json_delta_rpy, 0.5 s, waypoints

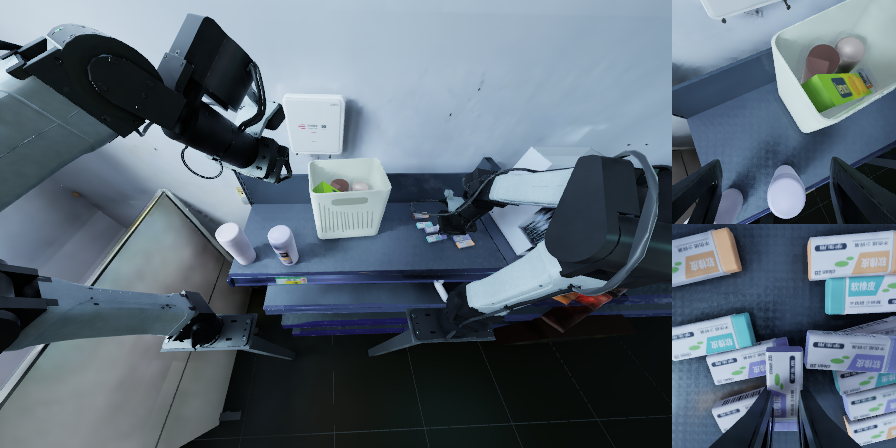R 277 -389 26, 20 -2 -98, -12 -99 0, 19. L 255 122 307, 56 -25 -79, -41 -91 0, 71. Camera -83 3 553, 61 -3 -79, -3 -100 2

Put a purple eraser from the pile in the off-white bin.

{"right": {"position": {"x": 9.9, "y": 1.1, "z": 47.6}, "rotation": {"roll": -0.9, "pitch": -2.6, "yaw": 0.1}, "grip": 0.07}, "left": {"position": {"x": 0.1, "y": -0.1, "z": -0.1}, "rotation": {"roll": 0.0, "pitch": 0.1, "yaw": 0.1}}}
